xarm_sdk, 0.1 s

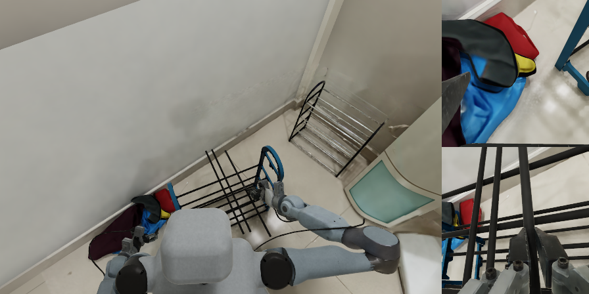R 418 -200 370, 54 57 -62, 40 -82 -40, 9. L 291 325 228, 77 -23 -60, -26 -96 4, 101. Camera -90 -47 1591, 54 -2 -84, -4 -100 0
right.set_servo_cartesian([417.5, -200.2, 370.1, -147.1, -42.2, 2.7])
right.set_gripper_position(77)
left.set_servo_cartesian([290.8, 325.4, 228.2, 176.3, -53.3, -12.2])
left.set_gripper_position(850)

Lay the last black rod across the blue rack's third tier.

right.set_servo_cartesian([442.5, -169.7, 362.9, -147.8, -40.2, 1.6])
right.set_gripper_position(0)
